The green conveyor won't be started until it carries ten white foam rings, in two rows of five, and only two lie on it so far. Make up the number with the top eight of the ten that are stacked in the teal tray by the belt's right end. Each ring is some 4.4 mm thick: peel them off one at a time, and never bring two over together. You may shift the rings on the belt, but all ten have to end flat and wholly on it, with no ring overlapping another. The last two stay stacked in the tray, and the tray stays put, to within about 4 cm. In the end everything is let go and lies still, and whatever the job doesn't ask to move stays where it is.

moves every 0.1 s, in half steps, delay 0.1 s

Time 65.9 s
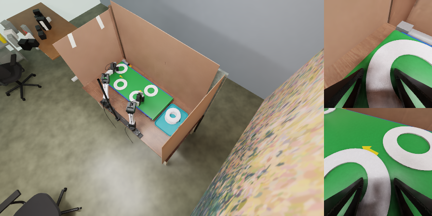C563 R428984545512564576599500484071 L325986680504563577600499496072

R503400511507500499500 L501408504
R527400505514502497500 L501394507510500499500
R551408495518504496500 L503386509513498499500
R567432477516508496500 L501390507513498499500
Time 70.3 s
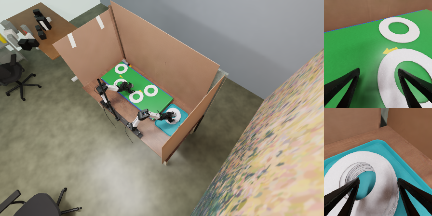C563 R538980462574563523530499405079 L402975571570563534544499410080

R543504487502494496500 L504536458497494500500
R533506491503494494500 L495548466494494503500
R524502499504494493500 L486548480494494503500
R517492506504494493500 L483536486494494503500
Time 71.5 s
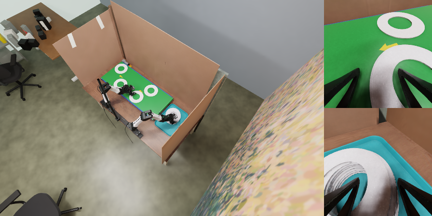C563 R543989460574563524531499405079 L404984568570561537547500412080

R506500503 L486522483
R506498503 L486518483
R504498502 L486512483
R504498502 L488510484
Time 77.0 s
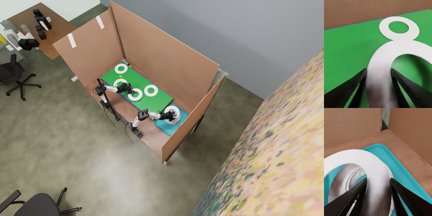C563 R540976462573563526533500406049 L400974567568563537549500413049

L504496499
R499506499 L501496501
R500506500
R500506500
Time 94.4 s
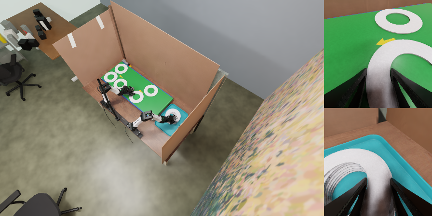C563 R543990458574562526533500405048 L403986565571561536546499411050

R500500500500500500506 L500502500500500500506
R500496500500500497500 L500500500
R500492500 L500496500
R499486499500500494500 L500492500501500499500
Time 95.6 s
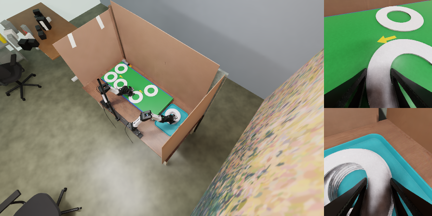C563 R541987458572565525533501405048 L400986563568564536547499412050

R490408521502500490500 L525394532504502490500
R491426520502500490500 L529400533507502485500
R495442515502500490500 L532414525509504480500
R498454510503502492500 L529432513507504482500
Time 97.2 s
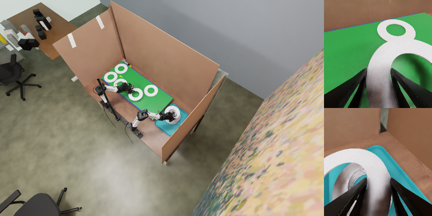C563 R540973460574562526533500406048 L402973567570562536547498412050

R500504500
R500504500
R499504501
R500504500
R500504500
R500504500
R500504500
R500504500
hold
R500504500
R481504524 L494500514
R465502547 L488500528500498500500
R449504565500494500500 L484502538499496501500
R446492568501492499500 L485504536499496501500
R448484561502494496500 L485510534497494503500
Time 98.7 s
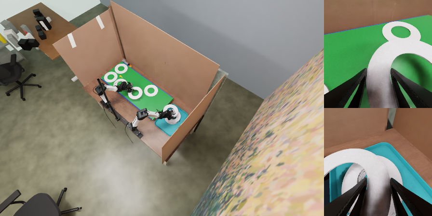C563 R534976469572563528536500407048 L400971573569560539550499413050

R449482560502494496500 L484518532496494504500
R448486561502492496500 L484522532494492506500
R448490558500492497500 L484524532494492506500
R448490558500492497500 L484524532493492504500
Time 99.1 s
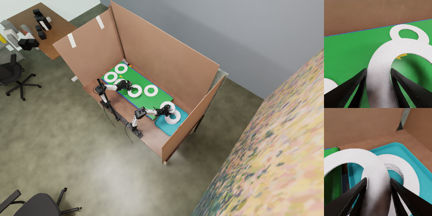C563 R526975481571563533543500410048 L397970580568559544555500416050

R448490558501492499500 L482524534491492505500
R449490560503490497500 L482524534491490505500
R449490560503490497500 L482522534493490504500
R448492558501490499500 L482524534493490504500
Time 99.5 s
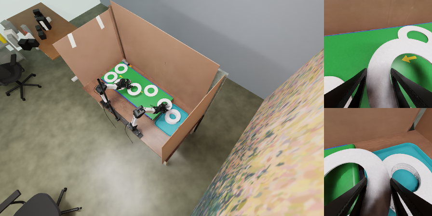C563 R518974493568563539550500413048 L394970586565560548560499420050

R448490558500490497500 L481526535493488507500
R448490558500490497500 L482526536493488507500
R448492558501490499500 L479526536493486504500
R449492557501490499500 L477528539493484504500
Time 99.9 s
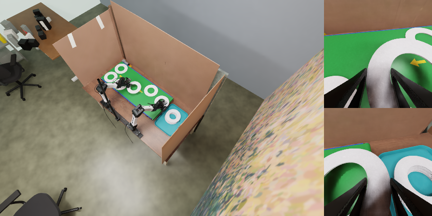C563 R509974505564562544557500418048 L391970593562560551564499423050

R449492557501488499500 L477528539491484505500
R451492558501488499500 L478524541493482504500
R452492560501488499500 L478522541493482504500
R453492561501488499500 L475528541491480505500
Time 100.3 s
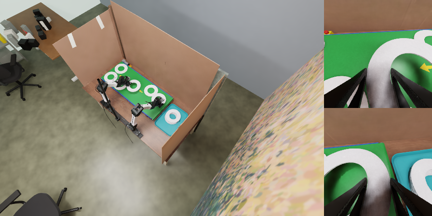C563 R500974516560562550564500423048 L388970600558560555569499428050

R458490566501488499500 L475528541491480505500
R459490570501488499500 L475530541491480505500
R460494571501488499500 L475530541491480505500
R459506570499488499500 L474530542491478505500
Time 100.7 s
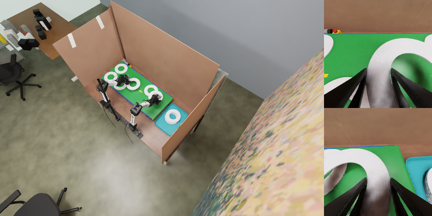C563 R491971527556561556571500430048 L385970607553560559575499433049

R459516567497488500500 L472530540491478505500
R459518567496488501500 L472530540491478505500
R460516568499488501500 L472530540490480504500
R459512570499488501500 L474530542490480504500
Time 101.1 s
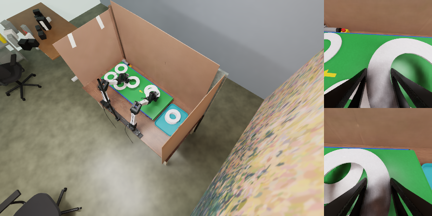C563 R483971539551561561577499437048 L382970614548561563580499440049

R459514570499488501500 L474530542491480503500
R458514571499488501500 L474532539493480504500
R458514571499488501500 L474532539491480505500
R456516570497488500500 L474532539491480505500
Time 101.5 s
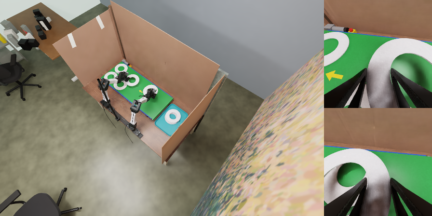C563 R475970551545561566583500444048 L379970621543561567585499447049

R458516571497488500500 L472530540491480503500
R458516571497488500500 L472532540491480503500
R458516571497488500500 L472536540490480504500
R459516570497490500500 L474536539490480504500
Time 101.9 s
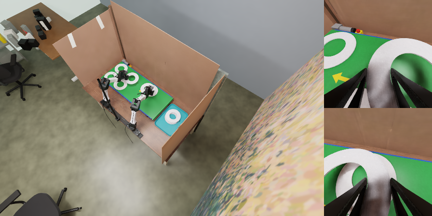C563 R466970563539561569587500451048 L376970628537561570589499454049

R458516571499490499500 L474536539490482504500
R458518571500490500500 L472536538491482503500
R456520570497490500500 L472538538493482504500
R456522570497490500500 L472540538491482505500
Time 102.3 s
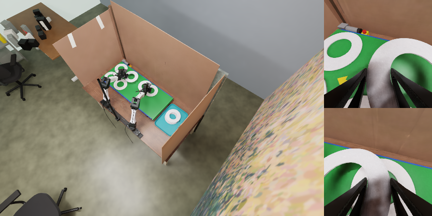C563 R458970575534561572591500458048 L373970635532562572592499460049

R456520573497490500500 L474542539490484504500
R456522573499492501500 L474542539491486503500
R458526571 L472544538491486503500
R456532570 L474548533490490504500
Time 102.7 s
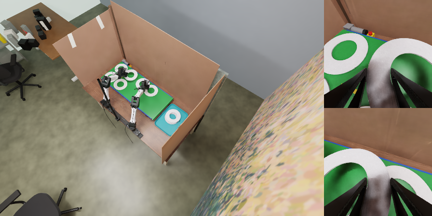C563 R449970587529561574593500464048 L369971642528562573594499465049

R462536564 L477550531490492504500
R475534546 L483548519491494503500
R485542534 L488554511491496503500
R495544527 L494556506491498503500
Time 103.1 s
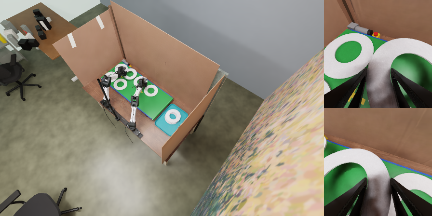C563 R442972597527561574594500466048 L366973647525563574595499469049

R497550523 L496554507493498504500
R494554520 L496552504493500504500
R495548513 L496544504494500503500
R498544507 L497544500494500503500
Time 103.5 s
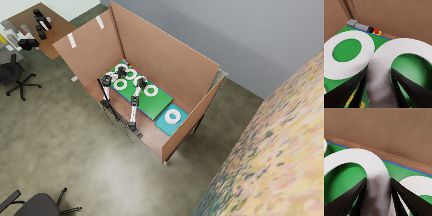C563 R440975600528561574594500465048 L365977649524563574595499469049

R503540503 L499548499493500501500
R506542503 L499554496491500503500
R504544502 L499558493490500504500
R503554500 L499558493490500504500
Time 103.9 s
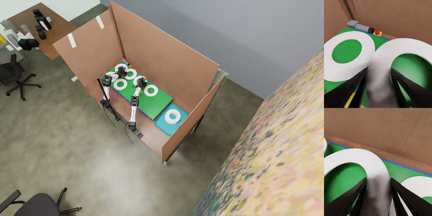C563 R440976601528560575594500465048 L365977650524562575595500470049

R504560499494502500500 L497558491491500503500
R503562497493502498500 L497556491491500503500
R503562494492500500500 L497556489490500504500
R503560492490500501500 L496556484487500504500
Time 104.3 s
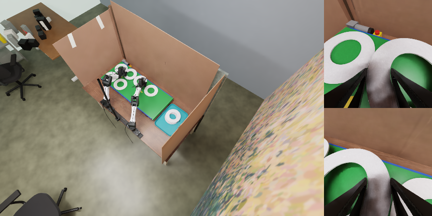C563 R440976602529559576593501464048 L365978650524561575595499470049

R502558493490500501500 L496554484487500504500
R502558493492500500500 L496554484489500505500
R502558493492500500500 L496552484489500505500
R502552493492500500500 L495548486490500504500
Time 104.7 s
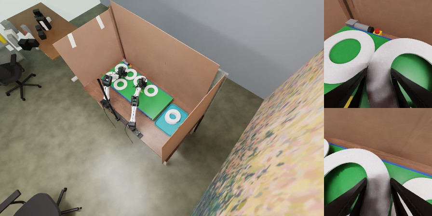C563 R440977602529559576593500464048 L365979650524562575595499470049

R502534493492500500500 L496534487491500503500
R503510497 L497522489
R503492500 L499510493
R501490501 L500506494
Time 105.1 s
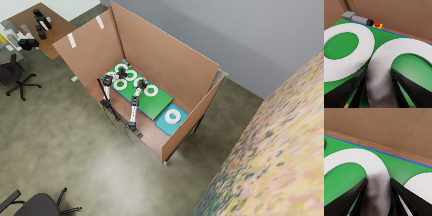C563 R440984601528562573593500464048 L365984649523565573595500470049

R501490501 L500504497
R501490501
R501490501
R501490501
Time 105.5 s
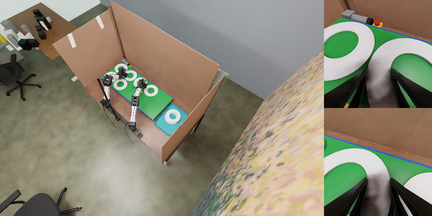C563 R440984601528563573593499464048 L365985649523565572595500470049

R503490503
R503492503
R503492503
R503494503
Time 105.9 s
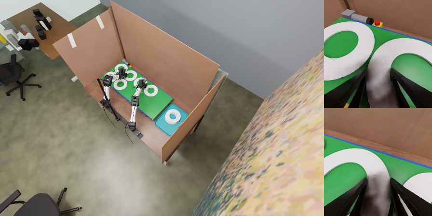C563 R440984601528563572594499465048 L365985649523565572595500470049

R503494503
R501494501
R500494503
R501496501
R501496501
R500496503
hold
R499474501503500500532 L500478500500500500522
R500456500501500501532 L501456499500500500522
R500434500501500501517 L503426506504500499513
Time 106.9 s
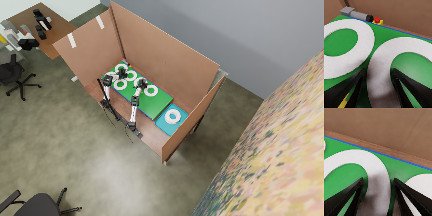C563 R440983601528563573593499465071 L364986648522567571595500470064

R500414503 L505402509506500497500
R516430479506502500500 L507388516511500495500
R532452455 L511372523519500493500
R544470430500504500500 L514374526523500492500
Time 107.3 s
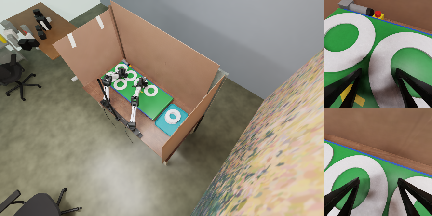C563 R440976601529562573593499464080 L363985645520573565595501470071

R557464421501508501500 L512384524523500492500
R558458419504508502500 L504400510520500492500
R551458420504508502500 L497410497516500493500
R545464423503508503500 L492414486516500493500
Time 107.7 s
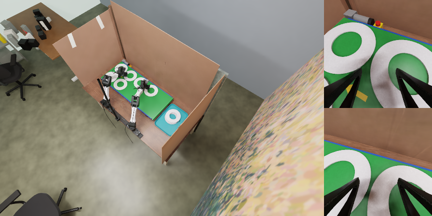C563 R450976589534562571591498459080 L363978646521570568595500470071

R543470423501508501500 L489426474514500495500
R544472422503508503500 L488438470513500496500
R545472420503510503500 L488440470513500496500
R547472422504510502500 L486438471514500495500
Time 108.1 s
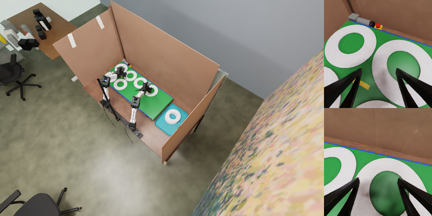C563 R457975579538563568588498453080 L362974642522569569595500470071

R544472422504510502500 L488436473514500495500
R544476419501510501500 L486438474514500495500
R544476419501510501500 L486440474514498495500
R545476420504512502500 L485442473514498495500
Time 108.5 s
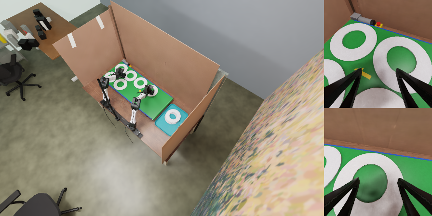C563 R467974565543563565584498446080 L359972635522569569595500470071

R544476422504512502500 L484442474514498495500
R543480420504512502500 L484442474514498495500
R541480419503512503500 L482444473514498495500
R541482419501512501500 L482444473513498496500
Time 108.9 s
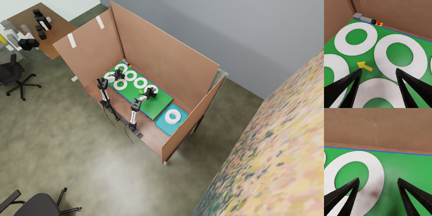C563 R476974554549562561579498439080 L357970630522568570595500470071

R541482419504512502500 L481446474513498496500
R540482420504512502500 L481446474514498495500
R540484420503512503500 L479450473513498496500
R538484422503512503500 L479452473513498496500
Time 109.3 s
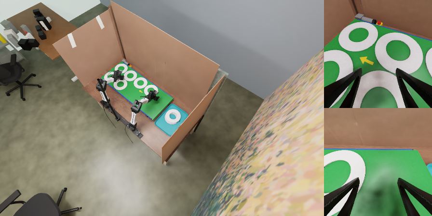C563 R483973543554562557574498432080 L355968625523567571595500470071

R538484422504512502500 L481450474513498496500
R537486423503510500500 L479452473513498496500
R536488422503510500500 L479452473513498496500
R534488423501510501500 L479456473513498496500
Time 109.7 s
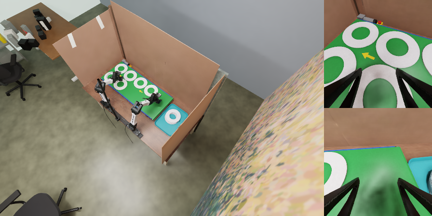C563 R493973531560562551566498425080 L353966619523566572595500470071

R536488422503510503500 L479456473513498496500
R534488423504510502500 L479458473513498496500
R534490423504510502500 L481458471513498496500
R533492424503510503500 L481458471511498495500
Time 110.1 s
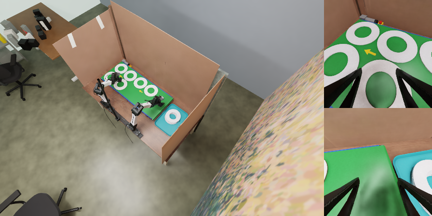C563 R501973519564562545559498419080 L350965614523564573596500470071

R531490426501510501500 L481460471510498496500
R531490426503510500500 L479462470510498496500
R531492426503508500500 L479466467510498496500
R531494426504508502500 L479466467509498497500
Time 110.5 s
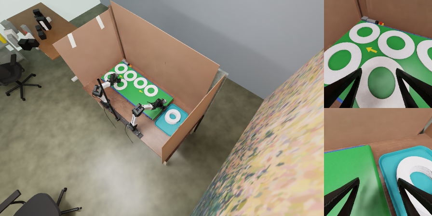C563 R511973506569561539551498414080 L347962608523562575596499471071

R531496426503508503500 L481468468509498497500
R531498429503508503500 L479466470510498496500
R531500431503506503500 L479468470510498496500
R533504433503506500500 L479470467509498497500
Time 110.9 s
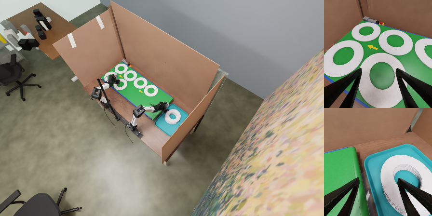C563 R519973493572561533543498410080 L344960602523561575596499471071

R534508434503506500500 L481470468509498497500
R534516434503506503500 L481470468509498497500
R534526434501504507500 L481470468510498496500
R538528436501504507500 L481472468509498497500
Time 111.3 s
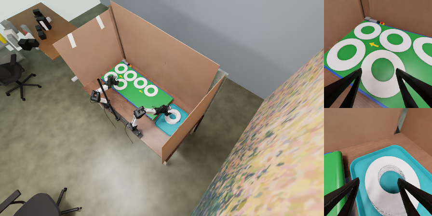C563 R527973481575560528536498407080 L342958596523561576596499472071

R542522440501504504500 L481474468509498497500
R544518441 L481474468509498497500
R542520443503500503500 L481474468509498497500
R541524441 L481474468509500497500
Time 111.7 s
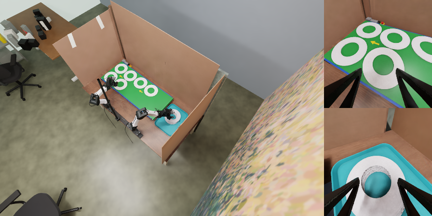C563 R535976469576561523530498405080 L339957591523560577596499472071

R541526441503494503500 L481474468509500497500
R538536450503492503500 L482476467509500497500
R533544457503490503500 L484478469509500497500
R516538479503490503500 L489480480507500499500
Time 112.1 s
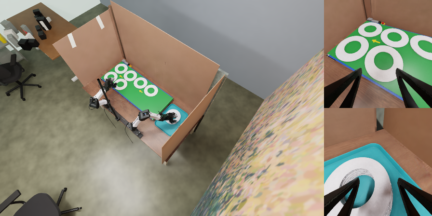C563 R542979459576561521528498404080 L337955586523559578596499472071

R503534497503490503500 L488482479507500499500
R497528508504490502500 L486482474507500499500
R496530510504492502500 L482478470509498497500
R490538507503494506500 L484476469509498497500
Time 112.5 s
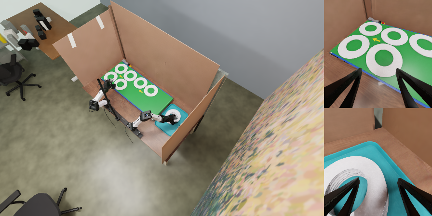C563 R545984456577560523530498405080 L334954581523558578596499472071

R489540505503494506500 L484480471507500499500
R486536505503494506500 L486482474507500499500
R486534505503496506500 L488482479507500499500
R483532505503496509500 L493486487
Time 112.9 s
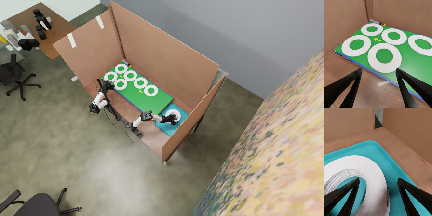C563 R546986456577559523530498405080 L332952576523556579596499473071

R482534504503496509500 L493486490
R482534504503496509500 L493486487
R482536504503496509500 L490484484
R482536504503496509500 L490482484507500499500
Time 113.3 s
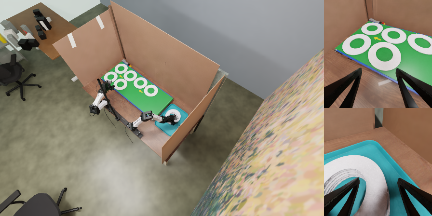C563 R546987456577559523530498405080 L331952574523557579596499473071

R480534502503496509500 L492482489507500499500
R480530502503496509500 L496482493507500499500
R479528504503496509500 L497484497507500499500
R479530504503496509500 L499482499507500499500
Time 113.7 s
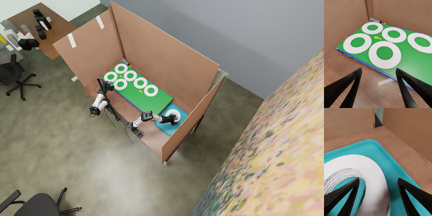C563 R546987456577559523530498405080 L330952572523557579596499473071

R479530504503496509500 L499482499507500499500
R482526504501496507500 L499484499507500499500
R487520501503496506500 L499486499
R493510501 L499490501
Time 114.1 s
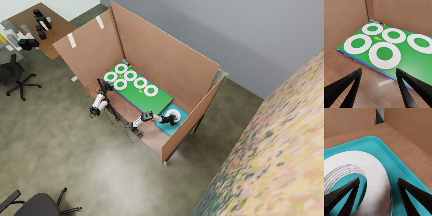C563 R544990456575561525532499405080 L330951572523556580596499473071

R497504500 L499492501
L499494501
L501494501
L501494501
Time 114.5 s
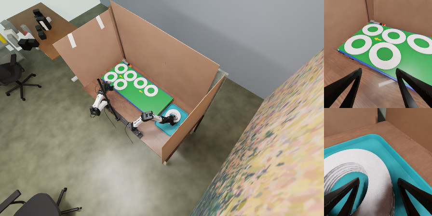C563 R544991457574561526533501405080 L330950572523555580596499473071

L501494501
L501494501
L501494501
L500494500
L500494500
L500494500
L501494501
L500494500
L499496501
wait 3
R500498500499500499495
R501500499499500499495
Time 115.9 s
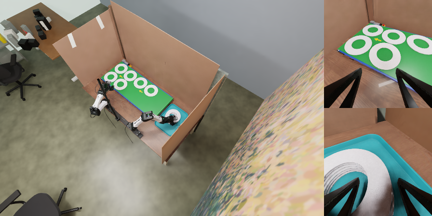C563 R544991456575561526533501405079 L330950572523555580596499473071

R500500500499500501491
R500500500499500501491
R501498499500502500491
R501498499500502500491
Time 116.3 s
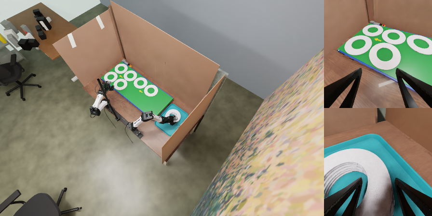C563 R544991456575561526533501406066 L330950572523555580596499473071

R501498499500500500491
R500498500500500500491
R500498500500500500491
R501498499500500500491
